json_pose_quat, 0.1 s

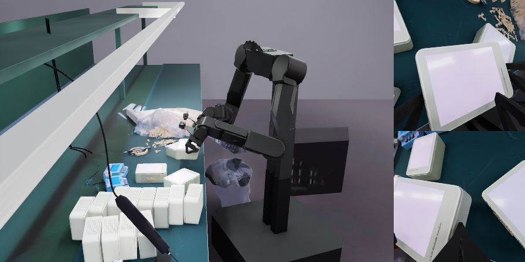R 387 -57 116, 65 19 -73, -17 -91 -38, 0. L 421 53 136, 21 -61 -77, -60 -70 39, 91. Camera 984 1690 840, -32 -88 -34, -94 34 0
{"right": {"position": [0.387, -0.057, 0.116], "rotation": [0.154, -0.919, 0.149, -0.330], "gripper": 0.000}, "left": {"position": [0.421, 0.053, 0.136], "rotation": [0.276, 0.900, -0.273, 0.200], "gripper": 0.091}}

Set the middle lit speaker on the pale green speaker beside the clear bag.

{"right": {"position": [0.382, -0.082, 0.135], "rotation": [0.162, -0.910, 0.160, -0.346]}, "left": {"position": [0.404, -0.004, 0.151], "rotation": [0.303, 0.877, -0.316, 0.200], "gripper": 0.090}}
